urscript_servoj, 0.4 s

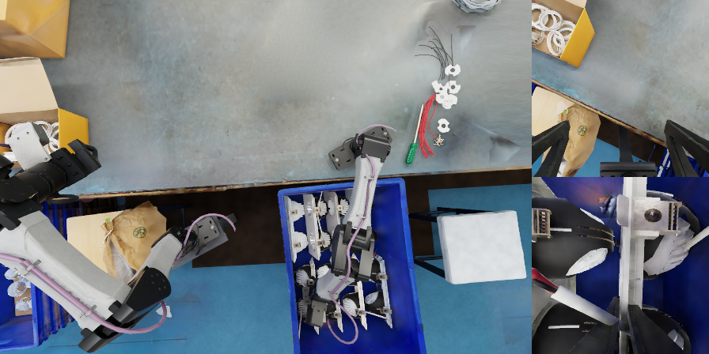R joints 137 175 124 -17 -11 -17, -445 53 116, -41 12 -91, 38 92 -6, 5. L joints 13 74 91 -79 7 10, 274 358 634, 47 -1 -88, 2 -100 2, 90. Camera -2 0 1179, 8 0 -100, -48 -88 -4
servoj([2.3928, 3.0563, 2.1726, -0.2956, -0.1937, -0.3007]) # right
rq_move(240) # right
servoj([0.2250, 1.2977, 1.5906, -1.3857, 0.1145, 0.1768]) # left
rq_move(0) # left

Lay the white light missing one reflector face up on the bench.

servoj([2.4138, 2.9985, 2.1226, -0.2198, -0.1705, -0.3010]) # right
rq_move(255) # right
